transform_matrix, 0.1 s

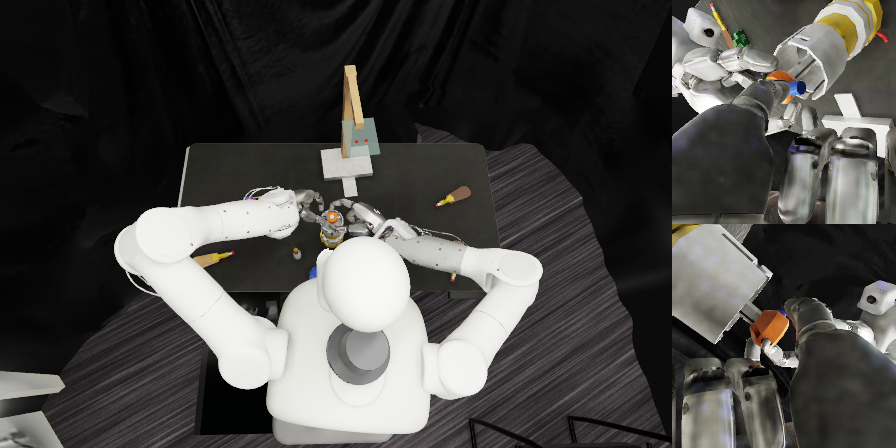R 408 81 219, -11 91 -40, -99 -10 5, 44, tips -45 -74 202, -41 -126 201, -17 -80 100, 3 -81 93, 21 -87 83. L 411 115 238, -14 -51 -85, 93 23 -29, 24, tips -34 86 197, -33 118 197, -13 80 100, 8 81 93, 26 87 83. Camera 1 43 1275, 35 2 -94, 9 -100 1
right matrix: -0.002 -0.994 -0.108 0.408 -0.405 -0.098 0.909 0.081 -0.914 0.045 -0.403 0.219; gripper: 0.044; thumb: -0.045 -0.074 0.202; index: -0.041 -0.126 0.201; middle: -0.017 -0.080 0.100; ring: 0.003 -0.081 0.093; little: 0.021 -0.087 0.083
left matrix: -0.346 0.928 -0.137 0.411 0.827 0.233 -0.512 0.115 -0.443 -0.290 -0.848 0.238; gripper: 0.024; thumb: -0.034 0.086 0.197; index: -0.033 0.118 0.197; middle: -0.013 0.080 0.100; ring: 0.008 0.081 0.093; little: 0.026 0.087 0.083

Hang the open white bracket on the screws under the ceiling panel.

right matrix: -0.002 -0.994 -0.107 0.408 -0.406 -0.097 0.909 0.081 -0.914 0.046 -0.403 0.219; gripper: 0.047
left matrix: -0.346 0.928 -0.137 0.414 0.826 0.232 -0.513 0.123 -0.444 -0.291 -0.847 0.246; gripper: 0.027; thumb: -0.034 0.087 0.196; index: -0.032 0.117 0.197
